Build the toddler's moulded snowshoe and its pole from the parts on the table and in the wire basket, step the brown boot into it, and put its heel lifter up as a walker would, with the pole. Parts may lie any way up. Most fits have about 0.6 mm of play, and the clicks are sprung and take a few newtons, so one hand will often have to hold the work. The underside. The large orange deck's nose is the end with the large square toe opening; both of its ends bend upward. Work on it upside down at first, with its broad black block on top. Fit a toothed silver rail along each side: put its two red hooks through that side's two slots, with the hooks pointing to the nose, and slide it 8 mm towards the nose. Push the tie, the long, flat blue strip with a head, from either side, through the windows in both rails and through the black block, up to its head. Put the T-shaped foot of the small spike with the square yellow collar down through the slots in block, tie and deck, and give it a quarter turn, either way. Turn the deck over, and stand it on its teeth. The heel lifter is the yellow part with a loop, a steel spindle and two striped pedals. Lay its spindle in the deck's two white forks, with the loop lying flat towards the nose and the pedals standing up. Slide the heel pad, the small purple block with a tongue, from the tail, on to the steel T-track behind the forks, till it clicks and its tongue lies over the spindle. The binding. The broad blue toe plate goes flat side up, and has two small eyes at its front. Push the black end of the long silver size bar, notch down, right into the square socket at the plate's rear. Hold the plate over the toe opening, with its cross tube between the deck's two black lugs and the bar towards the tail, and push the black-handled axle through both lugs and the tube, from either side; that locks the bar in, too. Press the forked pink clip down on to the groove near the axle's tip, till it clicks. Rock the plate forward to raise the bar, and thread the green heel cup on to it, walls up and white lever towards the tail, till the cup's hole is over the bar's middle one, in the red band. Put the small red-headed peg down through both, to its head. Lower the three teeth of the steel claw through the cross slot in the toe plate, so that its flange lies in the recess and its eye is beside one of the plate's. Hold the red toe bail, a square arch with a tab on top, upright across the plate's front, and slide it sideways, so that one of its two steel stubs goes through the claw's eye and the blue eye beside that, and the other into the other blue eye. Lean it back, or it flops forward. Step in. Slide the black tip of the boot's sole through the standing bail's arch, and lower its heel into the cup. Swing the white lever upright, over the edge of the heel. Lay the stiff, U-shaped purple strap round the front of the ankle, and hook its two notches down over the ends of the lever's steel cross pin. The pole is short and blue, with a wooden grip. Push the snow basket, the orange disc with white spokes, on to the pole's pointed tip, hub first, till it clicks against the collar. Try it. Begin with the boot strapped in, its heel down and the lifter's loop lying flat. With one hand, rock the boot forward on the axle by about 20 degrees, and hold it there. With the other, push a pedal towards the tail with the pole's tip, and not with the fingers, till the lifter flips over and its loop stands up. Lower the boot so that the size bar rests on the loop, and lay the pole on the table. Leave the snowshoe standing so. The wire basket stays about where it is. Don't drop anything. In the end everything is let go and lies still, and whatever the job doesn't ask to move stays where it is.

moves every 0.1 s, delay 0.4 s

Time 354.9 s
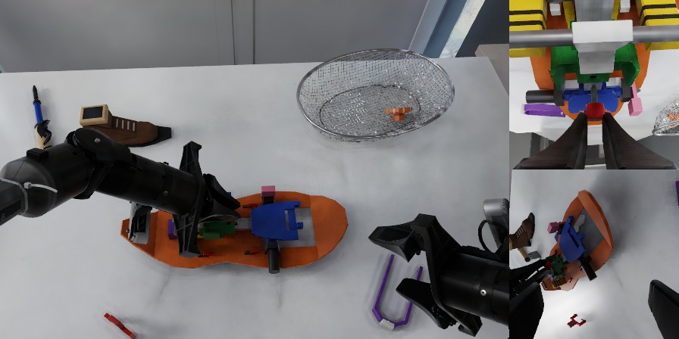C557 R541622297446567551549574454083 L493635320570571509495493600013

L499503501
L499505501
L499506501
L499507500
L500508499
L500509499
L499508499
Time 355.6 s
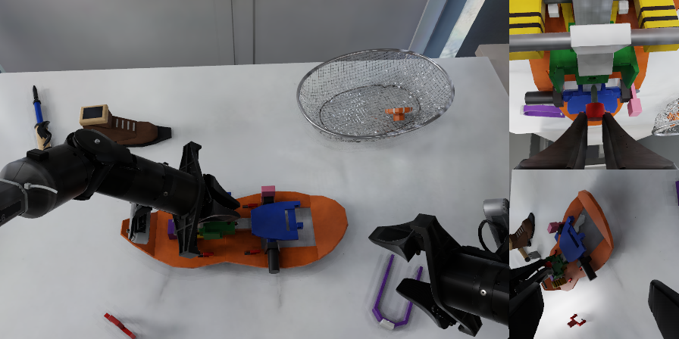C557 R541622297446567551549574454083 L493635320570571509495492600013

L498507499
L497506499
L497506499
L497507500
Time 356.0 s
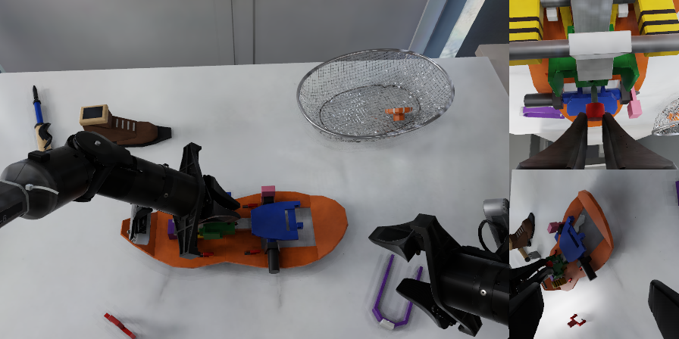C557 R541622297446567551549574454083 L493636320570571510495492600013

L498507501
L499507500
L499508500
L499509500
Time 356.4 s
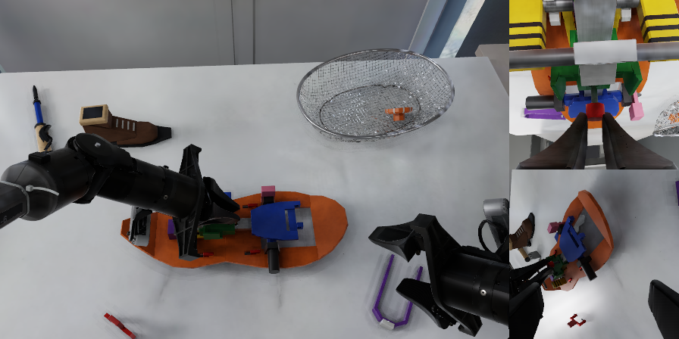C557 R541622297446567551549574454083 L492637320570571509495492600013

L499510500
L499511500
L499511500
L499511499
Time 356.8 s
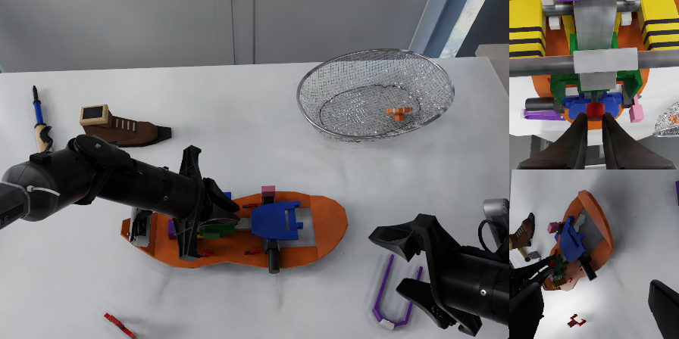C557 R541622297446567551549574454083 L492637320570571509495492600013

L499511499
L500500500500500500490
hold
hold
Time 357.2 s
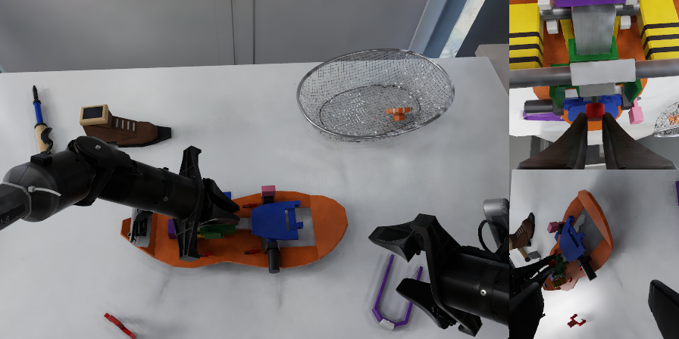C557 R541622297446567551549574454083 L492638320571570510495491599013

hold
L499500498
L499499497
L497499497
L496499499
L497499499
L498499499
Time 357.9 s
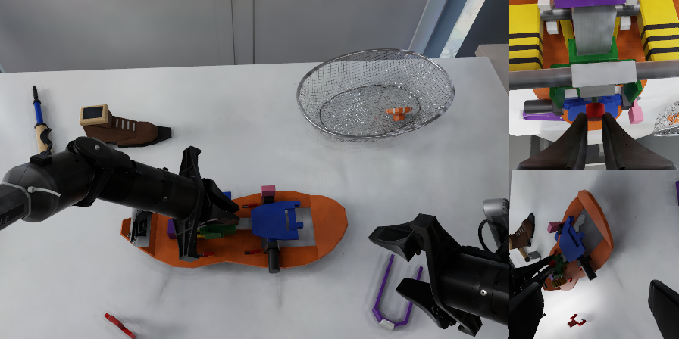C557 R541622297446567551549574454083 L492638320571570510495491599013

L498499499
L498499499
L498499500
hold
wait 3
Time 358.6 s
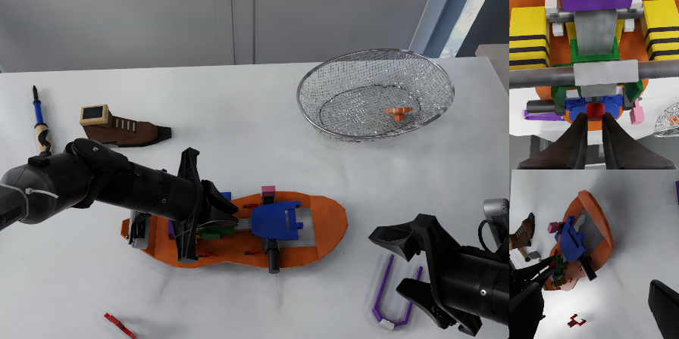C557 R541622297446567551549574454083 L492638320571570510494492599013

hold
L501501499
L501502499
L501503499
L501505499
L501506499
L501508500
L501509500
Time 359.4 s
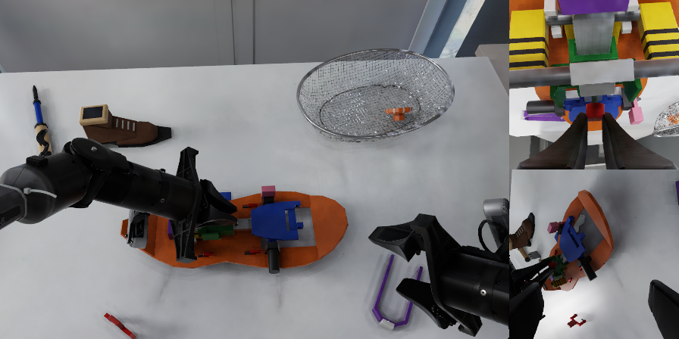C557 R541622297446567551549574454083 L491638320570570510495491599013

L501510500
L501510500
L500511501
L500510501
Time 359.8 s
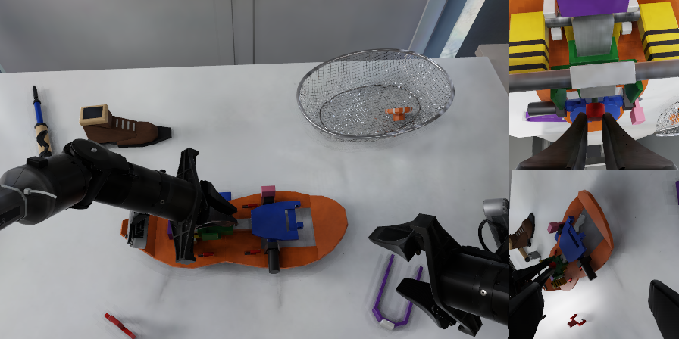C557 R541622297446567551549574454083 L491638320571570510496490599013

L500509500
L500508501
L500507501
L500507501
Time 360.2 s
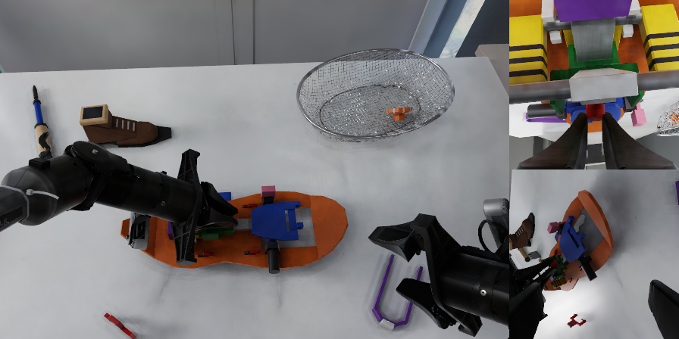C557 R541622297446567551549574454083 L492639320571570510496490599013

L500505501
L500503500
hold
hold
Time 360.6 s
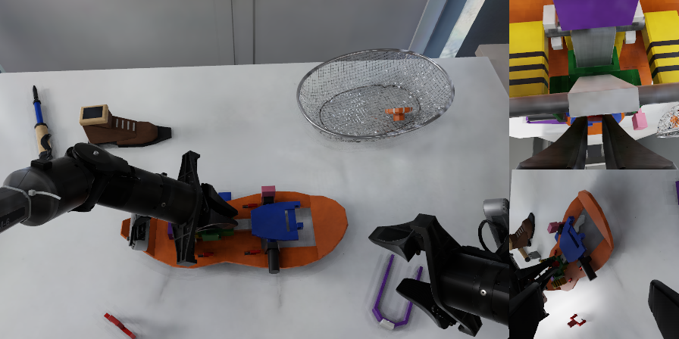C557 R541622297446567551549574454083 L492640320571570510496491599013

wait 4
L499500499
L499499497
L499499497500500500514
L499499498500500500510
L497486498500501500507
L496471500
L492450501503501500500
